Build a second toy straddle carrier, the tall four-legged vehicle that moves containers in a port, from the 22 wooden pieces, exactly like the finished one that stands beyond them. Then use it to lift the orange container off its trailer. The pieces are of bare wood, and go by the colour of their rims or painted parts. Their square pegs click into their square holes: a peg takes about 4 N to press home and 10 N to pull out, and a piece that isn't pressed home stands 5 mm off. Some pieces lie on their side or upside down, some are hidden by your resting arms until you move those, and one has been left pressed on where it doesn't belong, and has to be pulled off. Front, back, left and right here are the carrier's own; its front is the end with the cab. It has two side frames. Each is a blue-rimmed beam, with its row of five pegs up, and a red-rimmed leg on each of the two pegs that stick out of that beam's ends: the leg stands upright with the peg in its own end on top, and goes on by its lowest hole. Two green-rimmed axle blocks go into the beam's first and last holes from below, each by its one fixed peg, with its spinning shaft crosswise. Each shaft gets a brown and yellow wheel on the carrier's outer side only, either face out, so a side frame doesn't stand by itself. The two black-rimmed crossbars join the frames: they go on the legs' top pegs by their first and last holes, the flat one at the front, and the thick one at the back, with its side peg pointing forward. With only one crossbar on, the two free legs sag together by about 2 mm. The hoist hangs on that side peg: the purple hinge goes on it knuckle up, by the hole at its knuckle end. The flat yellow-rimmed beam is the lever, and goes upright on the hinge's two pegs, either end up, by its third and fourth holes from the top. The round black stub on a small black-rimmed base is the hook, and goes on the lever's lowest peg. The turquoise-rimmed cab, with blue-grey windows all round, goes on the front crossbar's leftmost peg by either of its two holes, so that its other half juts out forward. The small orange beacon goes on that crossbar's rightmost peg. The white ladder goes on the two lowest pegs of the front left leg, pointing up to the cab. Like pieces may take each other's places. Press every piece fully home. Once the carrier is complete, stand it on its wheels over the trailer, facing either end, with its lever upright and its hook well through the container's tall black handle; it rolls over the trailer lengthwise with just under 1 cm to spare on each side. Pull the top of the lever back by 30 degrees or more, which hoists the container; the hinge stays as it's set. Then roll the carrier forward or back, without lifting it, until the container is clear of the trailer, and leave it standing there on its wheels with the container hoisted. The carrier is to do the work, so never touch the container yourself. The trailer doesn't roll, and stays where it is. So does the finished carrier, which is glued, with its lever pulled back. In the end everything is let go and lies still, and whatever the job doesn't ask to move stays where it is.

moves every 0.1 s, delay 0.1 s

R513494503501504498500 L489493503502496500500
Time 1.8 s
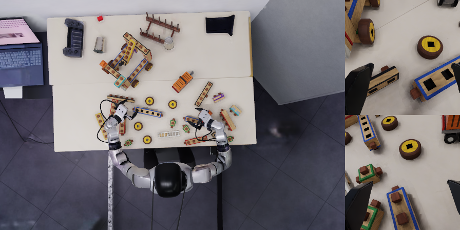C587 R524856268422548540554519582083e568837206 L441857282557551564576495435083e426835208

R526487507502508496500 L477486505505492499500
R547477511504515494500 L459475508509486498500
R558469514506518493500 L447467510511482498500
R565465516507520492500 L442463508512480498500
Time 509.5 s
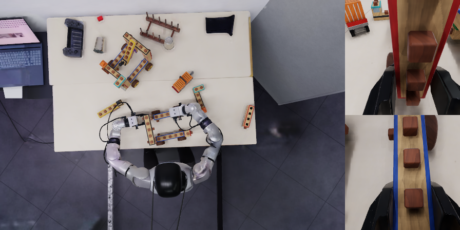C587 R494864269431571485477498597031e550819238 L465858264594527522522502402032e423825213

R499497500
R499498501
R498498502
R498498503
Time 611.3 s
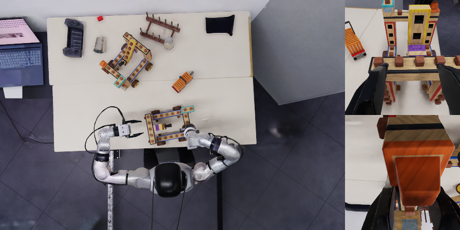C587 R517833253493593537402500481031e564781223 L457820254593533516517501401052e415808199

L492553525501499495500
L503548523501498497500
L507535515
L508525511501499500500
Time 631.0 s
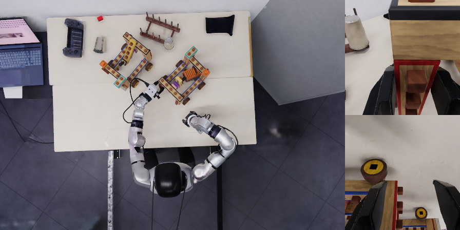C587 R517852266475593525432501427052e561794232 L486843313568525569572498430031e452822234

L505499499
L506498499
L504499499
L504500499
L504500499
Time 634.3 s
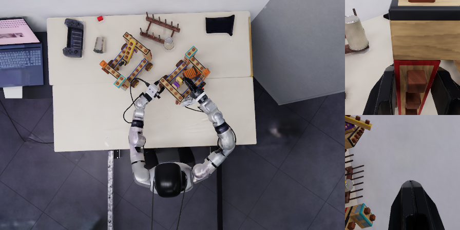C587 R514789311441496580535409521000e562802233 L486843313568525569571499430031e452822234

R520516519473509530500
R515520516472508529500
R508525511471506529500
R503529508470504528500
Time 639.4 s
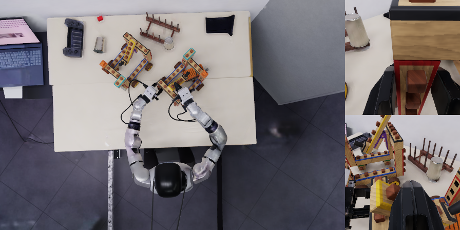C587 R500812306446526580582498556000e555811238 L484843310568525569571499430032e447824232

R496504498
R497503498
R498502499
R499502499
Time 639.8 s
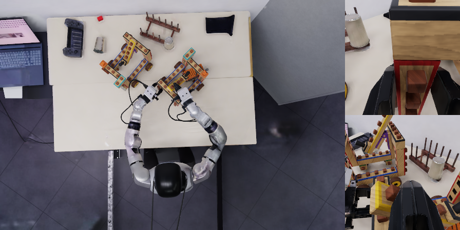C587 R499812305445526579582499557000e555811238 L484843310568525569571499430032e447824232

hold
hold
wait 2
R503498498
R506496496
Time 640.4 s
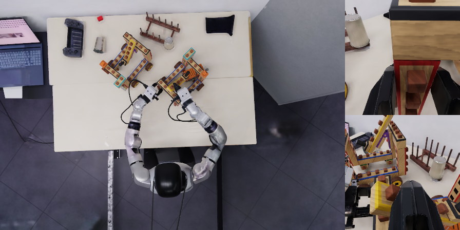C587 R499813304444526579581499558000e556811237 L484843311568525569571499430032e447824232

R510492492
R514489491
R515489491
R514490492
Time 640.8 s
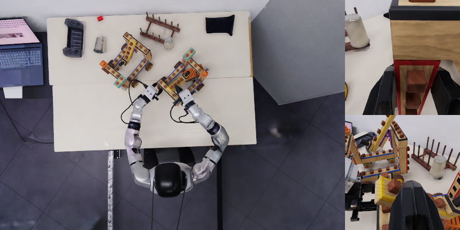C587 R502810301443526578581500559000e558810236 L484843311568525569571499430032e447824232

R511492494
R510494496
R507496499
R506498502
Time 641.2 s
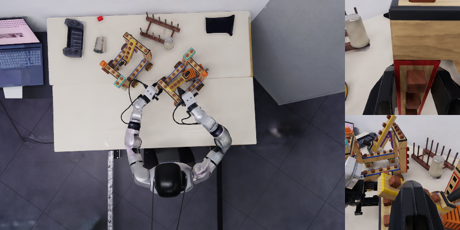C587 R504808299443526578580500560000e560809234 L484843311568525569571499430032e447824232

R505499503
R506498503
R506498503
R505499503
R504499502
R504499502
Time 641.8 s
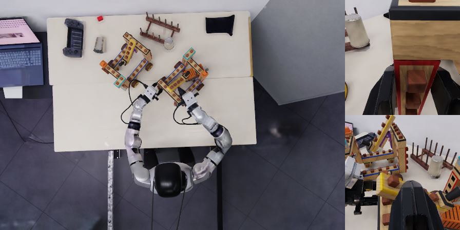C587 R505808299444526578581499559000e561809234 L484843311568525569571499430032e447824232

R502499501
hold
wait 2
L497500496
L493500492
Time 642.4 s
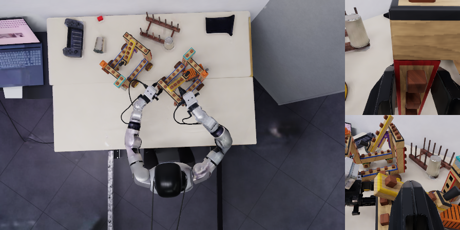C587 R505808300444526579581499558000e561809234 L483843310568525569571499430032e444825231

L488500487
L485500483
L483500482
L483500481
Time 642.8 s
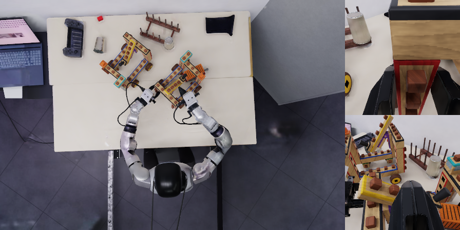C587 R505808300444526579581499558000e561809234 L478843305568524569571500430031e438827227

L484500481
L483500481
L483500481
L483500481
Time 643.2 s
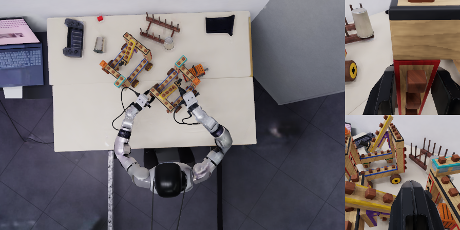C587 R505808300444526579581499558000e561809234 L472843299568524569571500430031e431828221

L483500481
L483500481
L482500481
L482500481
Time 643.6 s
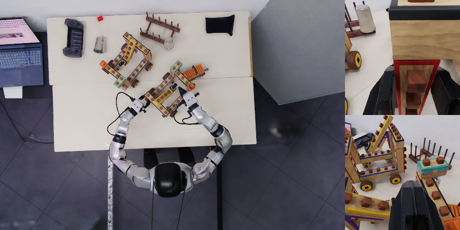C587 R505808300444526579581499558000e561809234 L465843292568524569571500430031e425827214

L482501481
L482501481
L483501482
L484501484
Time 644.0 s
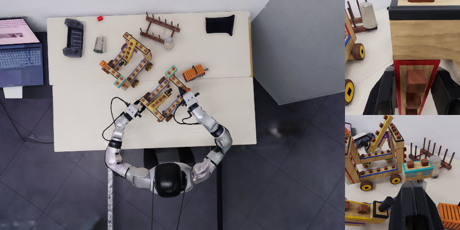C587 R505808300444526579581499558000e561809234 L459843286568524569571500430031e421826208

L488500488
L491501491
L494501495
L496501497
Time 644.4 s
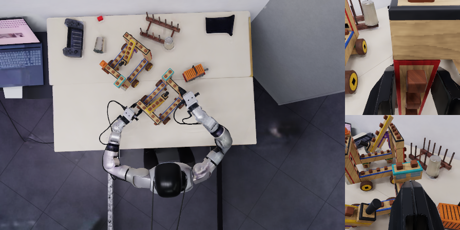C587 R505808300444526579581499558000e561809234 L456843283568524569572500430031e419825204

L497501498
L497501498
L497501499
L497501499
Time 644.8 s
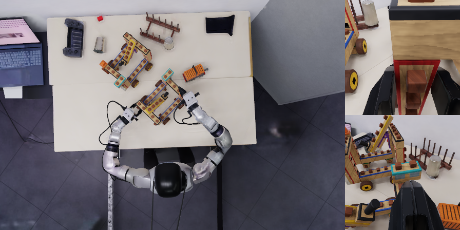C587 R505808300444526579581499558000e561809234 L456843283568524569572500430031e419825204

L498500499
hold
hold
hold
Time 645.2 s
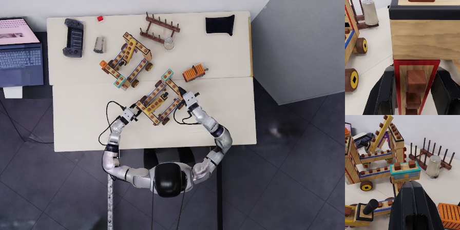C587 R505808300444526579581499558000e561809234 L456843282568524569572499430031e419825204

hold
L500501500500500501521
L500501500500500501521
L500500500501500501517
L501498500
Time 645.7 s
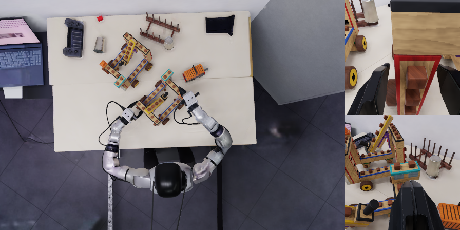C587 R505808300444526579581499558000e561809234 L455844282568525569572498430051e419825204

L501498501
hold
hold
R500500500500500499540 L496498496
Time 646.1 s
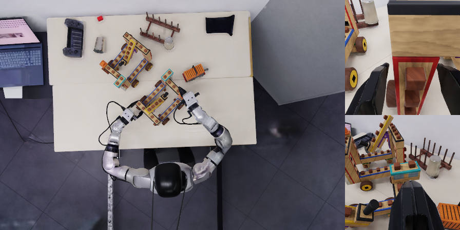C587 R505808300444526579581499558000e561809234 L456844282568524569572499430051e418825203

R500500500500500499540 L491497492
R500500500500500499539 L486494484
R501502500500500499520 L483489481
R501502500500500500507 L483488481
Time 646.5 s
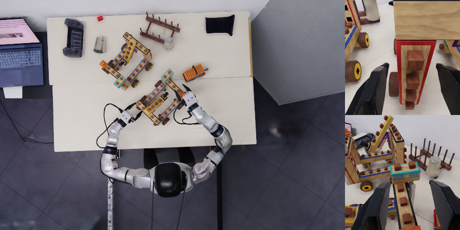C587 R505808300444526579581499558049e561809234 L450844277567527570572499431051e417822199

L486487484
L490489489
L492491492
L496493496
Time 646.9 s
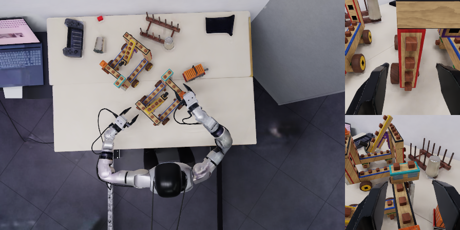C587 R505808300444526579582499558050e561809234 L446841272567525569572500430051e415818194

L498496498
L499497500
hold
hold
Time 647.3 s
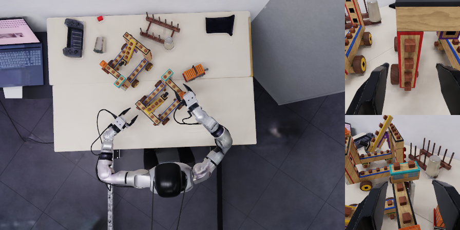C587 R505808300444526579582499558050e561809234 L446840272568524569572500430051e415818194

L498499500
hold
hold
hold
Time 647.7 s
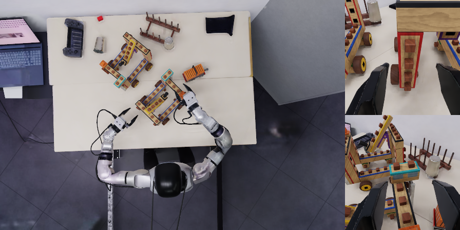C587 R505808300444526579582499558050e562809233 L445840272568524570572499430051e415818194

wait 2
R508503489500499500500 L506501507499501501500
R517506478500497500500 L512502514498501503500
R525517465500493500500 L510505511497501503500
R524524457501488501500 L504510503496500502500
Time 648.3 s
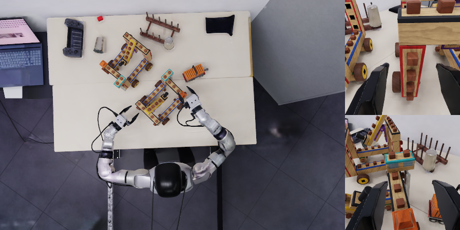C587 R515816292443530577580499560050e568811226 L448839275568525569571501430051e415818196

R511531471502487502500 L501508499
R496530488504487503500 L502505499
R489522504505491502500 L502504499
R493523510502495500500 L502504499
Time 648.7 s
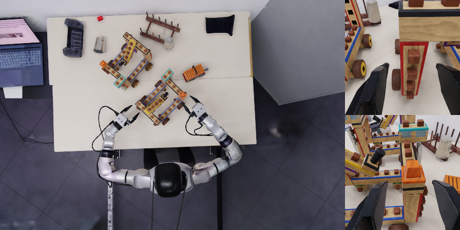C587 R514826287432526569571500570050e573815218 L448840275568526569571500430051e415819197

R496513507 L502503500
R500506504
hold
hold
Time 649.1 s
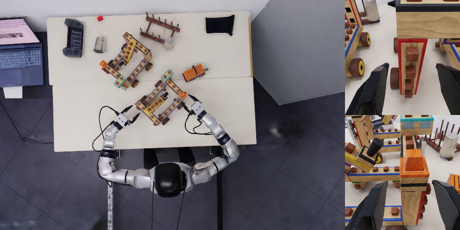C587 R514829288431526568570499571050e571818220 L448841275568527568571500430051e416819197

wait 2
R498500503 L502500502
R496501506 L504502505
R491504511 L509504510
R488507515500499500500 L511506513
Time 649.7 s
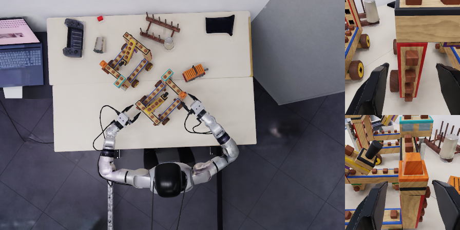C587 R512829290431525568570499571050e570819222 L450841277568526568571500429051e416821199

R486508515 L512507514
R488508514 L511508513
R491506510 L508507510
R494505508 L505506507
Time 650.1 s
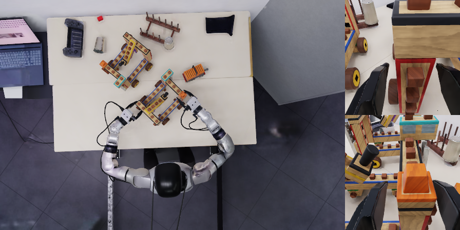C587 R507831295430525567569499572050e566821226 L455843282568526568571500429051e418823203

R497503504499500499460 L502504503500500501460
R498501502500500499460 L501502501500500500460
R499500500500500500464 L500500500500500500463
R498499499500500500470 L500499501500500500470
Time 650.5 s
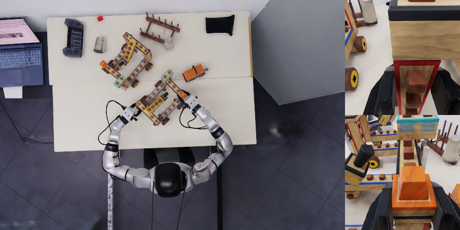C587 R507832296431526567570499572031e564821227 L456844283568527568571500429031e419824204

R498499499500500500470 L500499501500500500470
R498500499500499500470 L500499501500500500470
R498500499
hold
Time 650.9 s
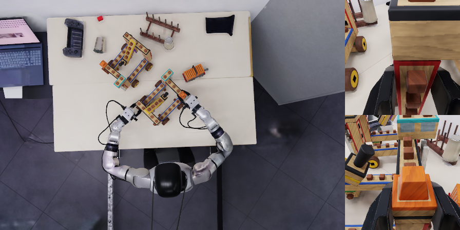C587 R507832296431526568570499572031e564821227 L456844283568527568571499429032e419824205

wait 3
R499497499 L500497500
R499495499 L501495500
R500493502 L501492503
R501490504 L502490505
R504491511500501501490 L504490513502501499490
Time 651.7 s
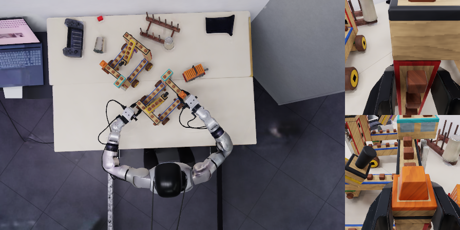C587 R507831297431528567570499572031e564820228 L456843284568529567571499429032e420824207

R507492516501502501490 L505490519503502499490
R508492519502503501490 L505491523503502499490
R507493518502502502490 L505493523503502500490
R508493518502502502490 L506493523503502500490
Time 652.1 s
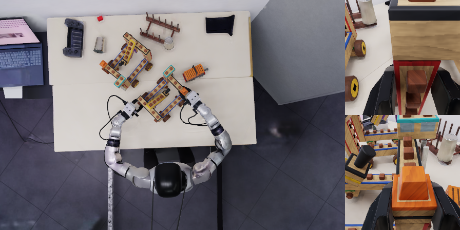C587 R509831302433528569572500570031e562819230 L458843290570528566569498428032e423825213

R510493518502502502490 L507493523503502500490
R511493517502502501490 L508494523503503500490
R511494516502503501490 L509494522503503500490
R510495513502502501490 L507496519503503500490
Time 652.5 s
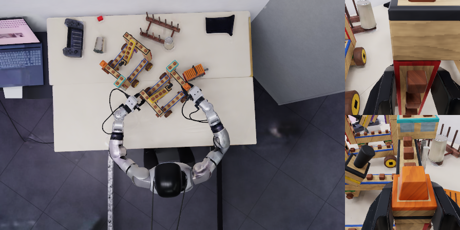C587 R513831308436528571574500567031e560819232 L462843298572528563566498425032e429825221

R508496511502502501490 L506497516502502500490
R504499506 L504499510
R501501503 L501501505
R499502501 L500501502
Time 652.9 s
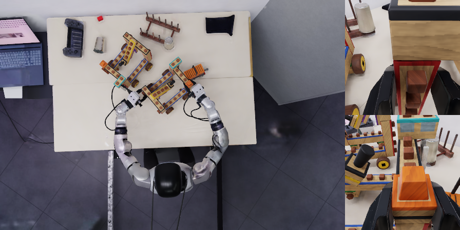C587 R516831311437527573576499565031e559819233 L463843302574527562565498424032e434824226

R499502500 L500501501
R499502500 L500501501
R499502500 L501502500
hold
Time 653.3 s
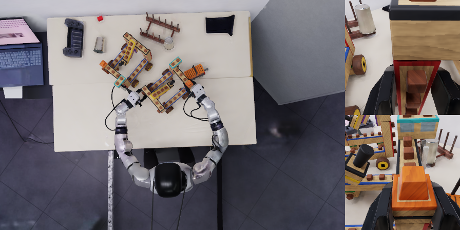C587 R516832311437526573576499565031e558819233 L463844302574526562565499424032e435824226

hold
R499502499
hold
hold
hold
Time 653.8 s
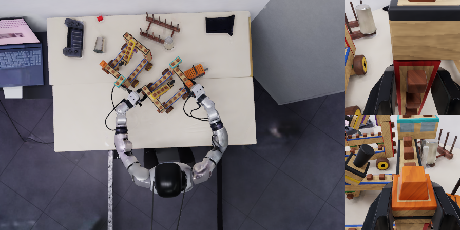C587 R516832311437526573576499565031e558819233 L463844302573526563565499424032e435824226

hold
L501501499500501500521
L500501499500501500521
L500501500500501500517
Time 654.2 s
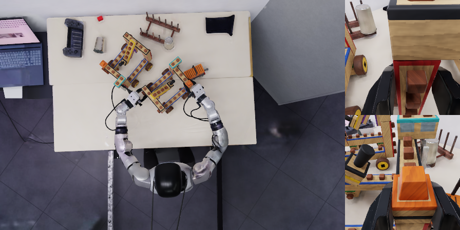C587 R515832311437526573575499566031e558819233 L463844302573527563565500424049e435824226

L501499500
hold
L501497500
L500497501
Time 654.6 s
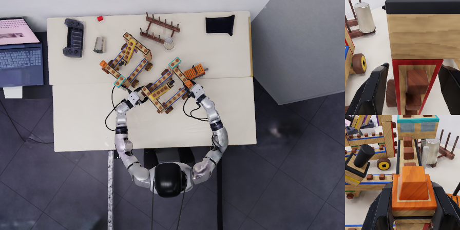C587 R515832311436526573575499566031e558819233 L464844302574527562564499424051e435824226

L495496496
L489495492
L484492485
L479489481
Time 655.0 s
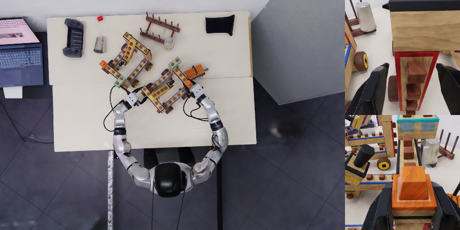C587 R515832311436526573575499566031e558819233 L460844299573528562564501424051e432824223

L469482480505500493500
L463474482510500487500
L475462483517500480500
L486454482521499476500
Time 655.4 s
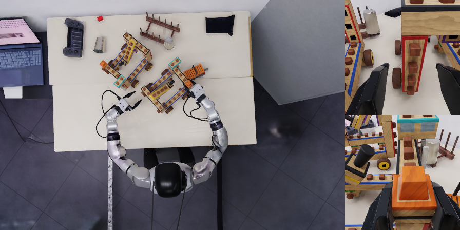C587 R515832311436526573575499566031e558819233 L448836292576510565565499424051e426826216

L515453482522500476500
L535451484522499477500
L545460488517499482500
L545468490513500486500
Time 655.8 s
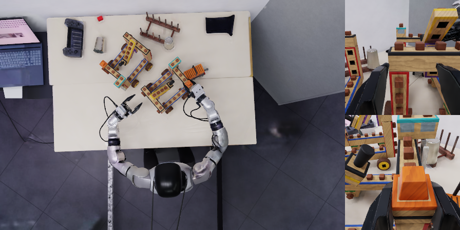C587 R515832311436526573575499566031e558819233 L458824287574480564565500424051e425831211

L533478494509500491500
L524488495505500494500
L513497498502499497500
L506500498
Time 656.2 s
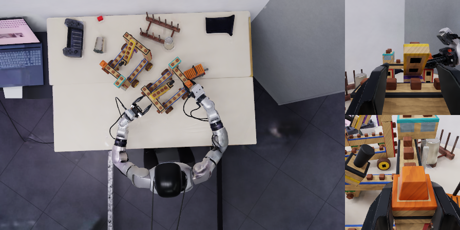C587 R515832311436526573575499566031e558819233 L468818286571468562566500424051e427835211

L501502499
L500502499
hold
hold
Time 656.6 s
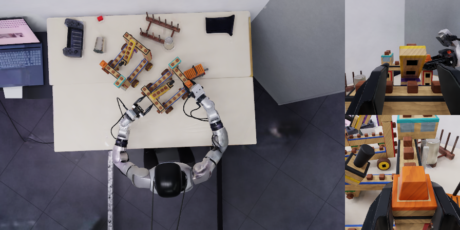C587 R515832311436526573575499566031e558819233 L468818286571468562566500425051e428835210

hold
hold
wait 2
L502498502
L504496503500500501500
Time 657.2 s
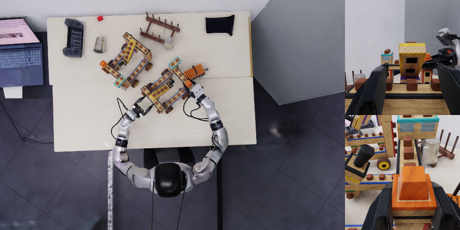C587 R515832311436526573575499566031e558819233 L468818286571468562566499425051e428835211

L510493508
L514493511
L515495513
L512499513
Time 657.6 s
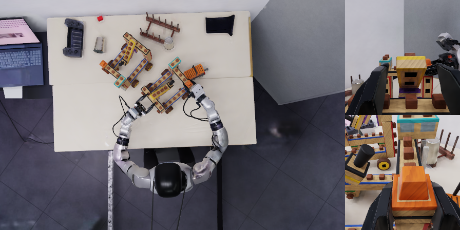C587 R515832311436526573575499566031e558819233 L473815289571467562566501424051e430835214

L509500510
L506501508
L504502505499500500460
L502502503499500500460
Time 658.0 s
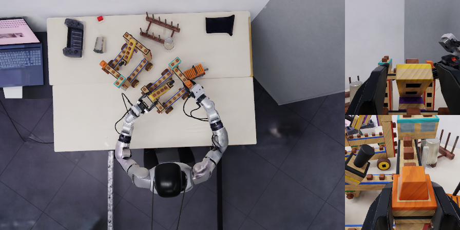C587 R515832311436526573575499566031e558819233 L475814291571467562566500425034e432834217

L501502501499500501463
L500501501499500501470
L500501501499500501470
L500501501499500501470
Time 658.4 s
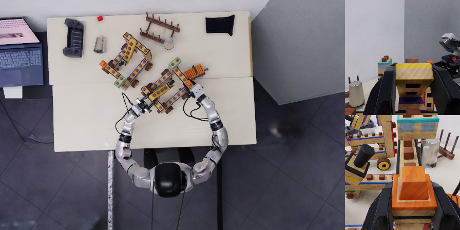C587 R515832311436526573575499566031e558819233 L475814291571468562566500424031e432834217

hold
hold
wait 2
L502500502496500503490
L504499504493500507490
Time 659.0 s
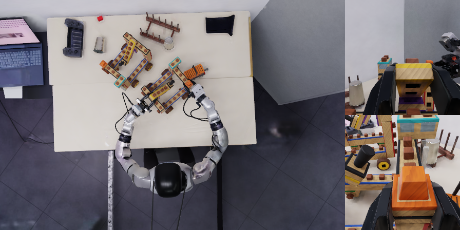C587 R515832311437526573575499566031e558819233 L476814292573471563565500424031e431832218

L506499506490500511490
L507499506488500513490
L507500506487499514490
L508501506486499514490
